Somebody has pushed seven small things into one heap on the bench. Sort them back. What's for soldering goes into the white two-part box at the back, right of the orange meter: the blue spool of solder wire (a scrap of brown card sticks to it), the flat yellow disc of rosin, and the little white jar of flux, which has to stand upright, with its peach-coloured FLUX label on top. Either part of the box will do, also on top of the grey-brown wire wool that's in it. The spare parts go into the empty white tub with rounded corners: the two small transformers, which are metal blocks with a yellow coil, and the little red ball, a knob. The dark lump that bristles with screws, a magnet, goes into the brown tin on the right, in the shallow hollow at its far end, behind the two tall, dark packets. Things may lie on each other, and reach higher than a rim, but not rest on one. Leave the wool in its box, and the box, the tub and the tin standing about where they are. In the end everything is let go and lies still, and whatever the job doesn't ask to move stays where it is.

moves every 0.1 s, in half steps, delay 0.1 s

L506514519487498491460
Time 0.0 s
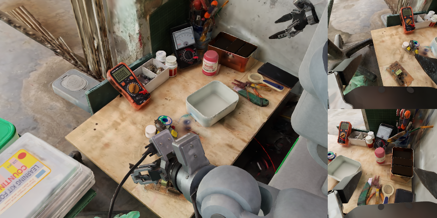C548 R594654482428560535542497591102e708602387 L488651350453559566582500558101e599604257

L514526538472496479460
L522524573467496474460e191346362
L544552579454496465475e096338422
L557578589450488460487e043358521
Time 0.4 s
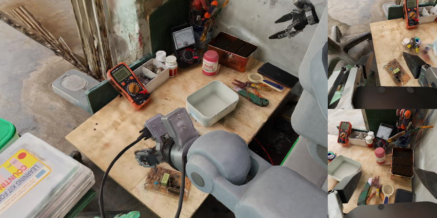C548 R594654482428560535542497591102e708602387 L488653360458572555578498563053e571597248

L566596594442482458495e082468608
L566610578438472459500e194602672
L555618552429464464500e283668718
L554612562433462467500e288634745
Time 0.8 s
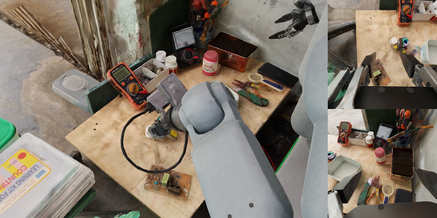C548 R594654482428560535542497591102e708602387 L494663378467584543567488574048e531601258

L560600593443464470500e257556772
L561590607449460472500e243474790
L551586602452452477500e271438795
L531580586454448483500e319426774
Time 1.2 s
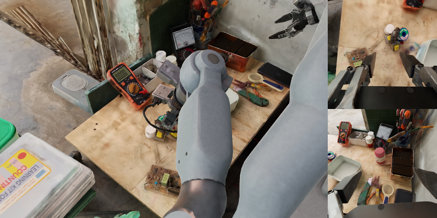C548 R594654482428560535542497591102e708602387 L506676396480595526548486587048e507611288

L508570571459446490500e373432742
L486548553472458499500e429448669
L478524538489476505500
L495514513496488500500
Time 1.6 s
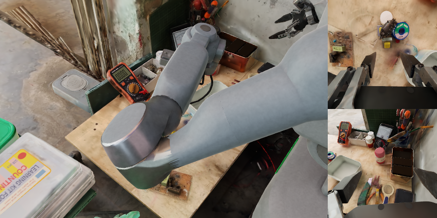C548 R594654482428560535542497591102e708602387 L508686408482598503520501598048e489604320

L502506504e497494510
Le494490501
hold
hold
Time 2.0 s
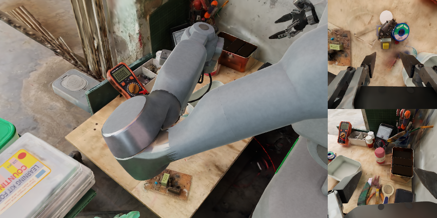C548 R594654482428560535542497591102e708602387 L508687409483598502519501598048e489604323

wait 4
L496528500
L492554501502500500500
L492580495500498500500
L494588495e505510509
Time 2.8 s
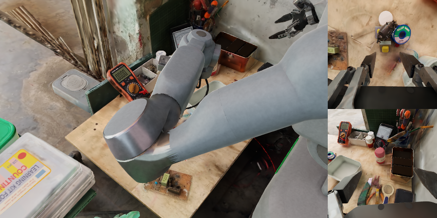C548 R594654482428560535542497591102e708602387 L506696410482598504518500598048e490606323

L497578494e503504512
L493562493498498500500
L494542499
L500532496
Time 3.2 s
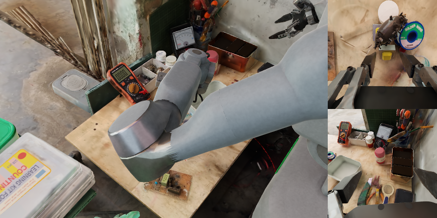C548 R594654482428560535542497591102e708602387 L505709409483598503517500599048e491608324

L502520500
L504514500e493490509
L504506500500502500460e493488509
L498500502500502502460
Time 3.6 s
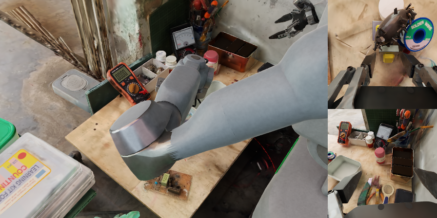C548 R594654482428560535542497591102e708602387 L505712409483598503517500599037e491608325

L500500502502502500463
L502500502500500500467
L502500500500500500467
L502500500500500500467
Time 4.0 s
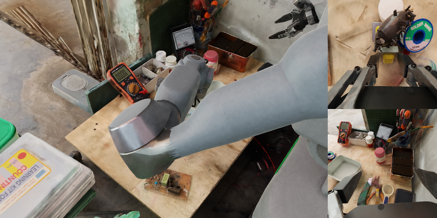C548 R594654482428560535542497591102e708602387 L505712409483598503517500599034e491607325

L514482498
L527464495
L530436505
L527420513
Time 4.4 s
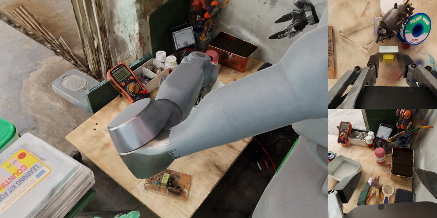C548 R594654482428560535542497591102e708602387 L509706407483598502517501599034e489605326

L520418522e478458520
L516428520e477452524
L506444515
L507460511
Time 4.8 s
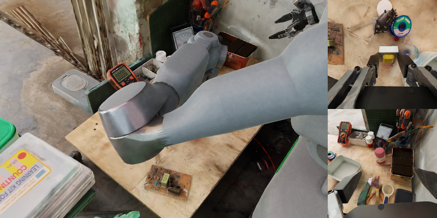C548 R594654482428560535542497591102e708602387 L512693410483598503517500599034e487599328

L506480505
L503490506e493480509
L502496502e493482509
L500496504
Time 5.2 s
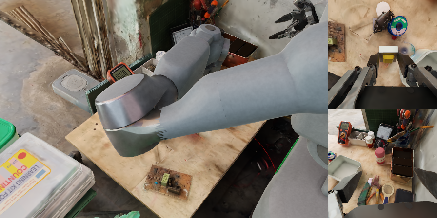C548 R594654482428560535542497591102e708602387 L512689411483598503517500599034e485596330

hold
hold
hold
hold
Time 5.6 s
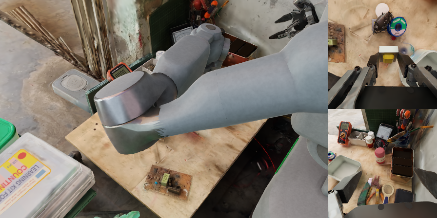C548 R594654482428560535542497591102e708602387 L513689411483598503517500599034e485596331

L523500527505518507490
L545500551511534513490
L571500568512548515490
L574500574514554518490e509486583
L578500581514556518490e513484588
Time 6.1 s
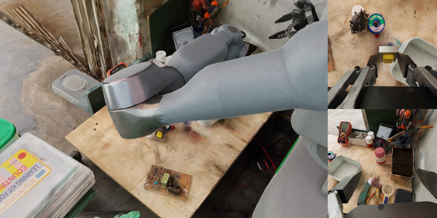C548 R594654482428560535542497591102e708602387 L525689425475595519546494588034e487596343

L570500578514554522490
L570512574514554520490
L569524570514554520490
L556548562514552522490
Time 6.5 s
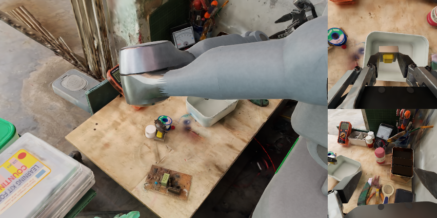C548 R594654482428560535542497591102e708602387 L540690442474587541578494562034e492596357

L550566556512550519490
L529578527505532513490e532556503
L511576511501516508490e528568481
L502564500
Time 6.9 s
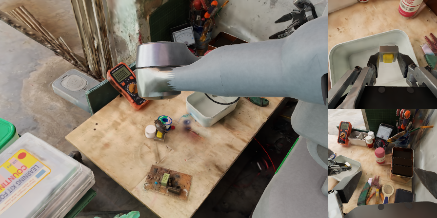C548 R594654482428560535542497591102e708602387 L548703450478582553592500539034e497602363

L498546500
L498528500
L498518498e509530477
L498510500500500500514e507526477
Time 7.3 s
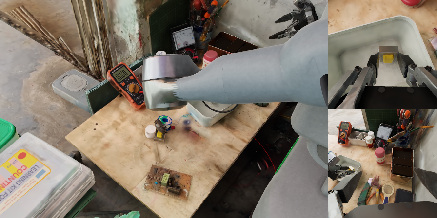C548 R594654482428560535542497591102e708602387 L549708451478582553592500538034e500608361

L496508496500498500514
L496502500500498500512
L496502498
L496502498
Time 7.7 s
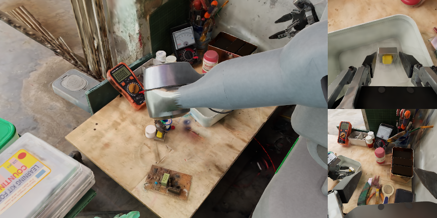C548 R594654482428560535542497591102e708602387 L549709451478582553592499539046e501610359

L496504496
L496504496
L498502498
hold
hold
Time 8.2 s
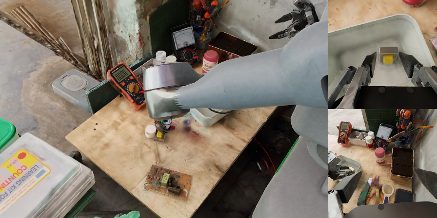C548 R594654482428560535542497591102e708602387 L548709450478582553592500539046e500610359

hold
L500472498
L500444498
L473432491504500500500
L446438474504498500500e461484431
L420456455504494502500e458486405
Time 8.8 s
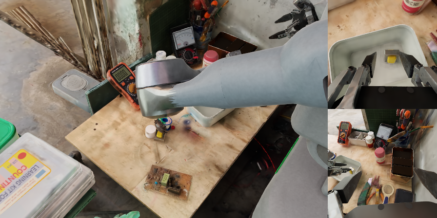C548 R594654482428560535542497591102e708602387 L541699446476582552591501540046e495605352

L419468449506492501500
L415476445504494500500
L411472448504494500500
L409472448504494502500e479470395
